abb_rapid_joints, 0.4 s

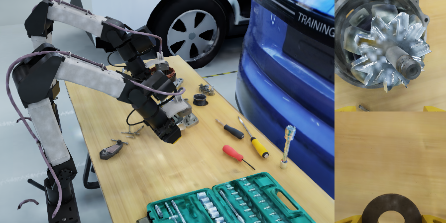R joints 7 82 51 -23 -3 2, 360 -170 114, 56 14 -81, 14 -99 -7, 35. L joints -26 93 74 -41 3 -20, 362 43 158, 42 -27 -86, -17 -96 22, 42. Camera 27 -1041 759, 29 80 -52, 94 -34 0
T_ROB_R: MoveAbsJ [7.3,82.4,51.0,-23.4,-3.0,1.9], vmax, fine, tool0;
T_ROB_R: g_MoveTo 35.4;
T_ROB_L: MoveAbsJ [-26.3,93.2,74.5,-41.4,3.4,-20.1], vmax, fine, tool0;
T_ROB_L: g_MoveTo 42.2;

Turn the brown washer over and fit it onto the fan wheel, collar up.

T_ROB_R: MoveAbsJ [10.4,84.0,46.5,-4.1,-11.8,18.6], vmax, fine, tool0;
T_ROB_R: g_MoveTo 23.3;
T_ROB_L: MoveAbsJ [-20.0,96.5,83.3,-51.2,23.1,-31.7], vmax, fine, tool0;
T_ROB_L: g_MoveTo 41.9;
